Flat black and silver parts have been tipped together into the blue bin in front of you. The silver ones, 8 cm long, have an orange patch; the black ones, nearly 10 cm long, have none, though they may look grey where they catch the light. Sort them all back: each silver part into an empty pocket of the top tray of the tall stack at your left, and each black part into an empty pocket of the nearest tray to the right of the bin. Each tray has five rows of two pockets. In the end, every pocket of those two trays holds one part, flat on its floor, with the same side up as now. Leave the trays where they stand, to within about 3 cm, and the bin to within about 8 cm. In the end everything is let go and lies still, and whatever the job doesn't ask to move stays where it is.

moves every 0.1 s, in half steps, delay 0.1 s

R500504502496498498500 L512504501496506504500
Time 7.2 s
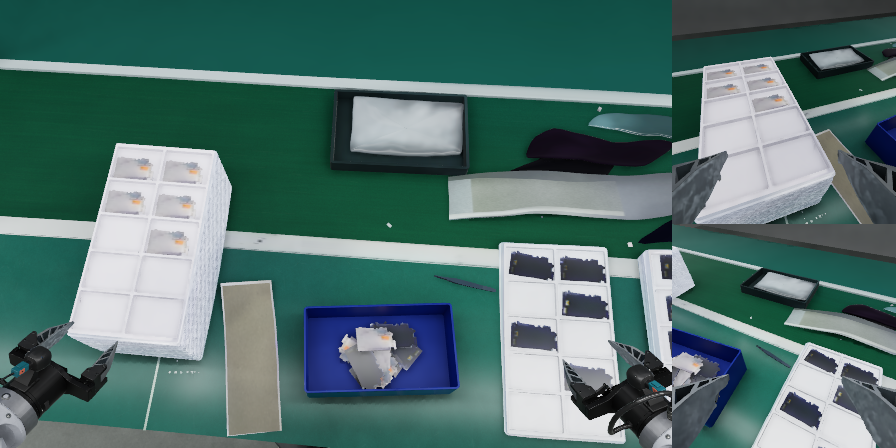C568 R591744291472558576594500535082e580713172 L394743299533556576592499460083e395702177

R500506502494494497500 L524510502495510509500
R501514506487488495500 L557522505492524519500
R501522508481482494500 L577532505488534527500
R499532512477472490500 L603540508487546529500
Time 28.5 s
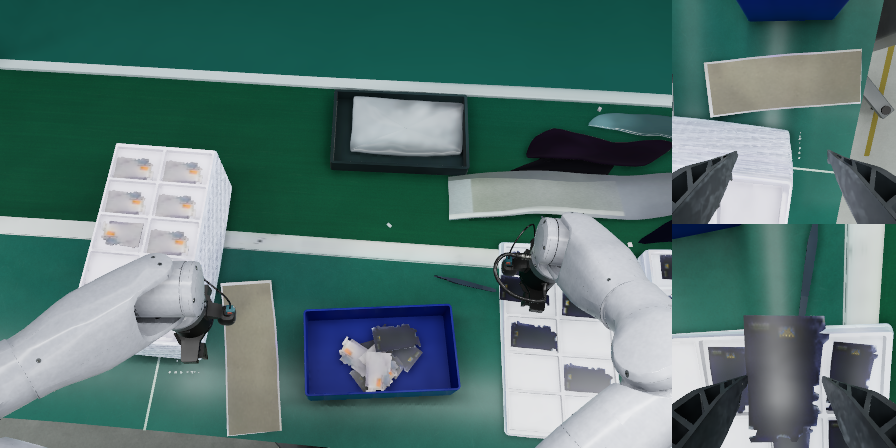C568 R590801333498600499511501599053e590684276 L432765304500600500502500400067e378676256

R537576505498492500490
R516558501
R504528502
R502508500
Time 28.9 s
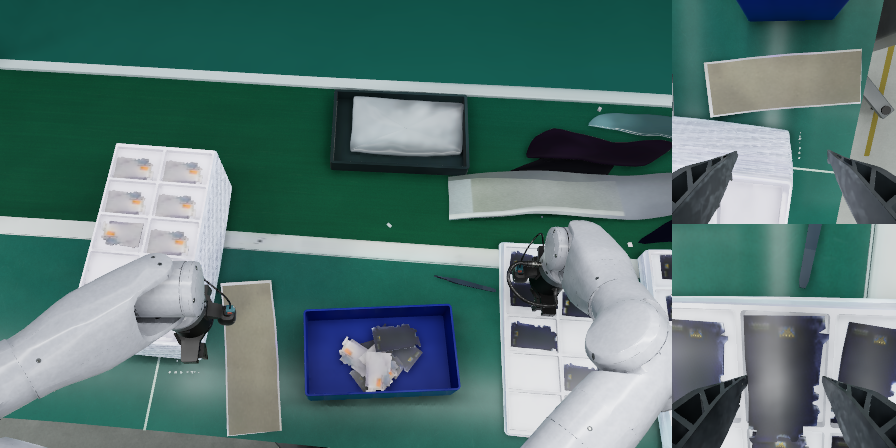C568 R595813333498600498508502600053e588693280 L432765304500600500502500400067e378676256

R500500504
R500498504
R500498504
R500498504
R500498504
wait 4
R502508500
R502516500498500500490
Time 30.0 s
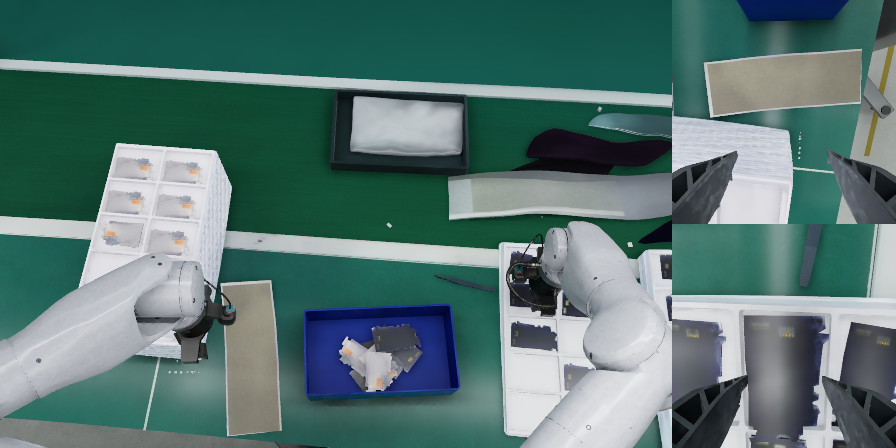C568 R595813334498600499508501600053e587694281 L432765304500600500502500400067e378676256

R502524496
R500526496496498502490
R500522496
R500518496
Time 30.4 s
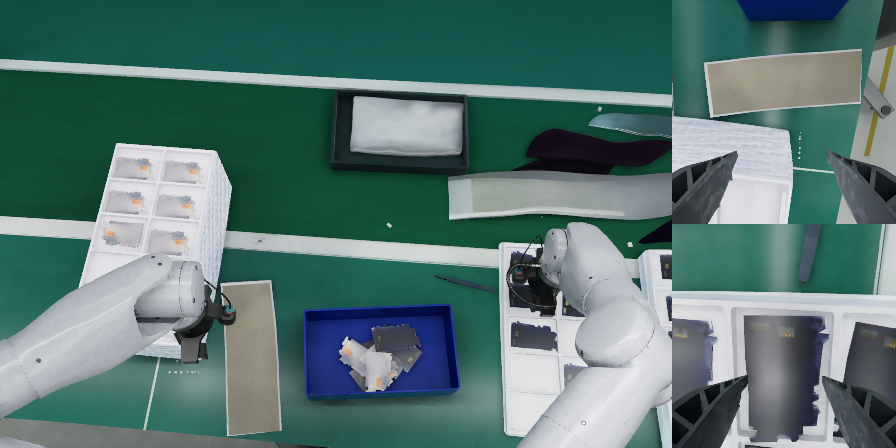C568 R595817333497600497507503600053e587697282 L432765304500600500502500400067e378676256

R498510496
R498504496
hold
hold
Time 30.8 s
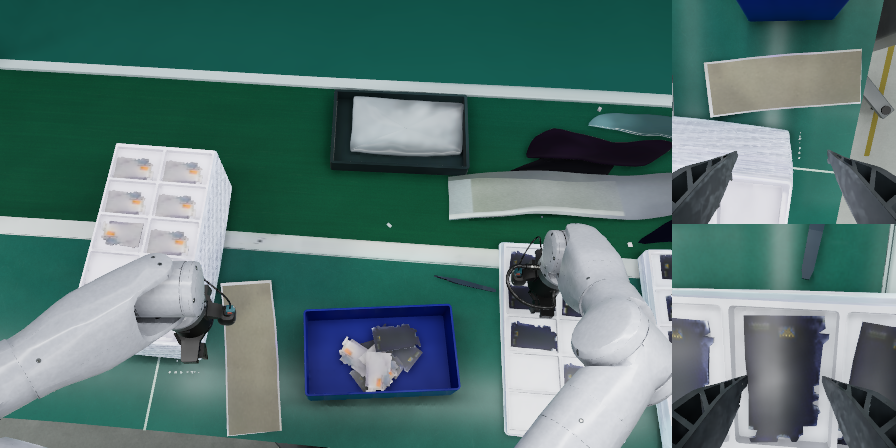C568 R595818333497600497507503600053e586699282 L432765304500600500502500400067e378676256

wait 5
R500500500500502500514 L512504499500492500500
R500500500500502500507 L526510498500486500500
R500494500 L554522495502474500500
R500486500 L574530493502464500500
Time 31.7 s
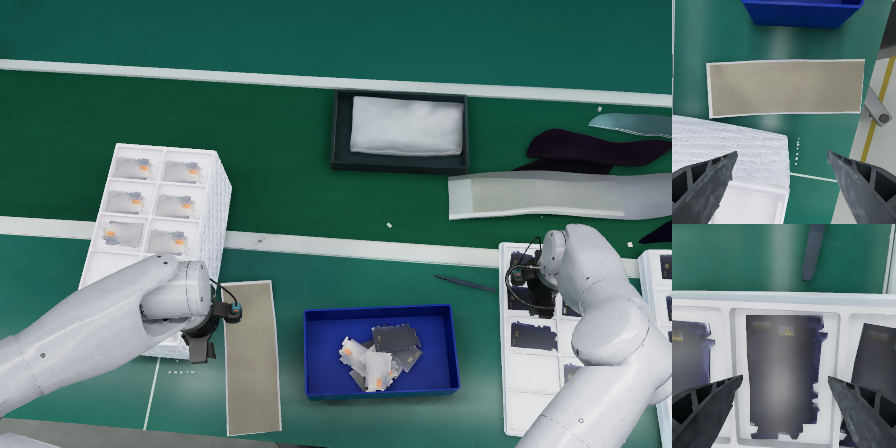C568 R595818333497600497507503600061e586698282 L438767304501600502516501401067e381675260

R502474498 L593540487500456502500
R501464494 L606546490503442506500e613438608
R500446474502496498508 L627558484503428506500e654434624
R498432456502494498508 L647570478503414508500e693442635
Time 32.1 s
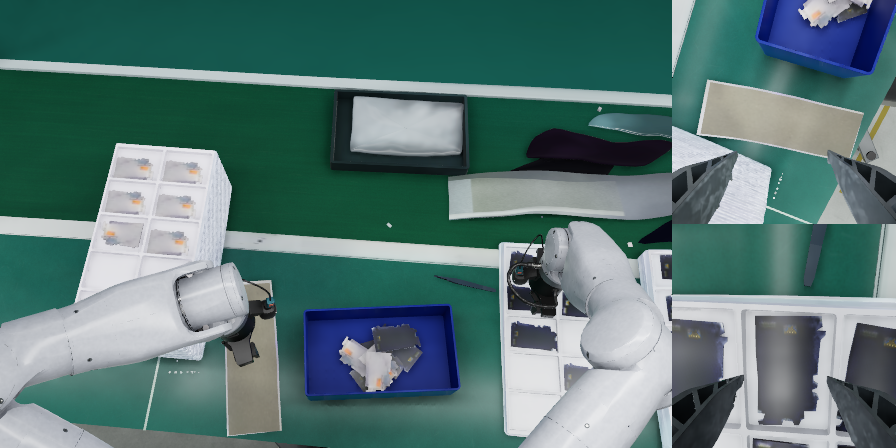C568 R595812330499600497506503600063e590691278 L455772303506600502536500407067e393668272

R492418434504494500505 L657582477503400512500e720462638
R491410423504494500500 L660592475501390516500e732496635
R487416423504494502500 L662602467500386518500e729536627
R486424431506494501500e546462387 L661606459500386518500e712580615
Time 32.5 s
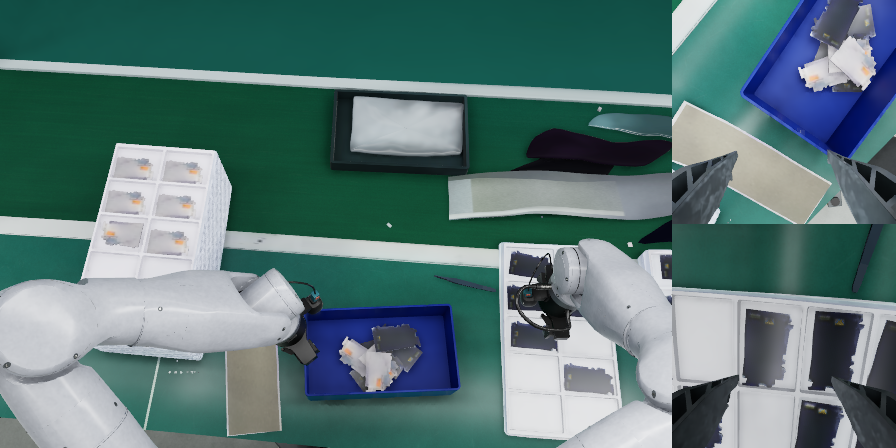C568 R594796315500600498500502600067e597678263 L479780304509599507571498430067e415668288

R487448451506496501500e534482412 L654608451498396516500e678624598
R487466473504498504500 L645600442495414509500e627668574
R497482488 L616582447494448499500
R500494498 L587568466498462496500
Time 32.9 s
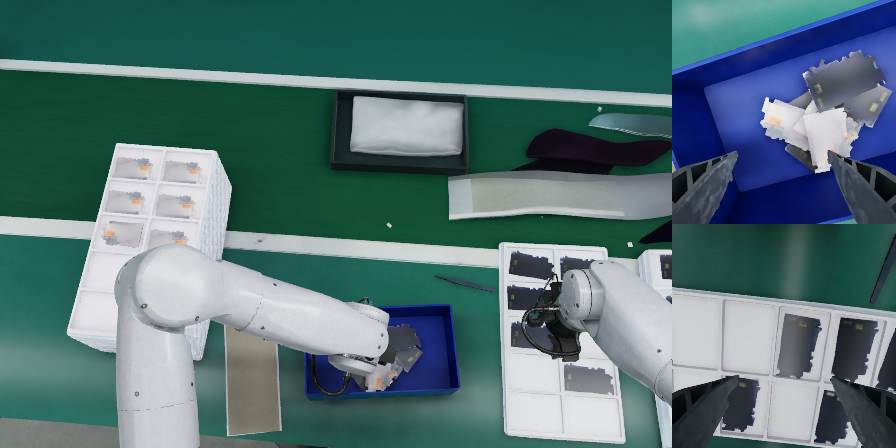C568 R592788308500600500498500600067e602674251 L505798298499600509598503483067e440688302

L552550479500478498500e533588505
L530538479498490498500e508574501
L511522487496494498500
L503508494
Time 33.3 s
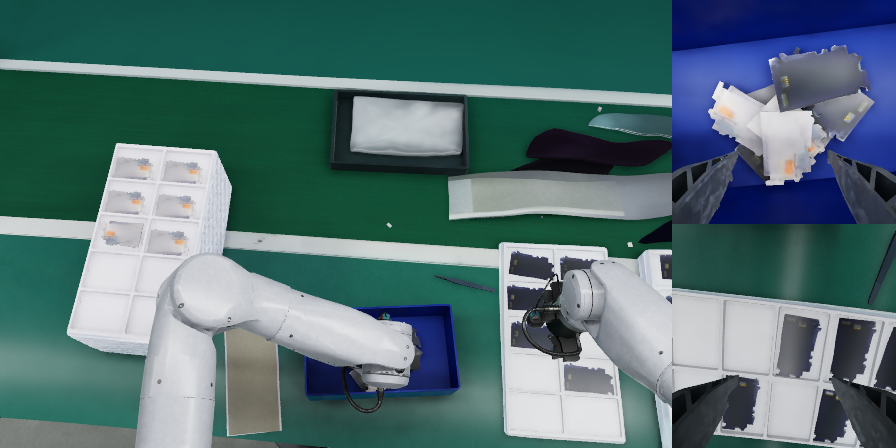C568 R592788308500600500498500600067e602674250 L512806294499600509600502493067e445702303

hold
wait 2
L502516498500498502494
L502532498498498502494
L501544492e497558494
